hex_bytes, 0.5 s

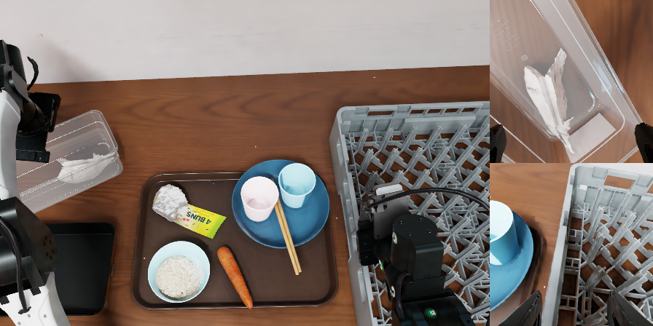R 215 714 303, -5 53 85, 98 -13 13, 41. L -411 719 479, -14 95 28, 8 -27 96, 83. Camera 879, -2 87 50, 100 2 0

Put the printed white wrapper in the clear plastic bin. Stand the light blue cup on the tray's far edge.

9CA6C09E69D93F17698FC5DC7467537DB78AC57000
